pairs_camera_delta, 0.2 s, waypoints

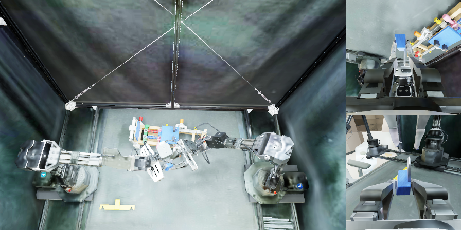R -15 230 1069, -87 48 -12, -48 -77 42, 23. L -41 207 1010, 51 16 85, -45 -79 42, 21. Camera 1236, 3 -44 -90

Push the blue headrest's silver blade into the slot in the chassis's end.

R: position x=-1 y=-2 z=-2 rotation rx=-0.6 ry=-0.1 rz=+0.4 grip=-14 | L: position x=+5 y=-11 z=-3 rotation rx=+0.0 ry=+1.0 rz=-2.7 grip=-1
